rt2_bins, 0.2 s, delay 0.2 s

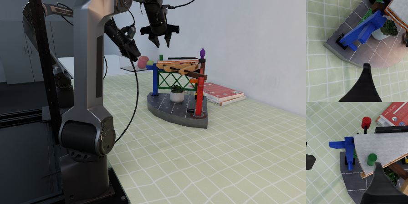R 368 53 277, 50 47 -73, 73 -68 6, 34. L 302 176 217, 55 -45 -70, -10 -87 48, 49. Camera -46 -676 337, 42 84 -34, 89 -45 0

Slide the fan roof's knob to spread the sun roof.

0 125 131 126 129 134 126 169 128 128 128 128 128 128 128
